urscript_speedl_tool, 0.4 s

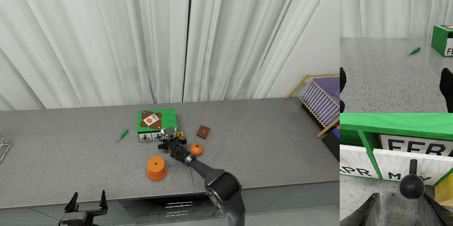R 0 821 520, -19 69 70, 97 2 25, 38. L -332 751 216, -9 -1 100, 99 6 9, 100. Camera 854, 0 75 66, 100 0 0

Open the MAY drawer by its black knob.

speedl(in_tool([0.006, 0.001, -0.001, 0.01, 0.02, -0.02]), a=5) # right
rq_move(157) # right
speedl(in_tool([0.000, 0.000, 0.000, 0.00, 0.00, 0.00]), a=5) # left
rq_move(0) # left
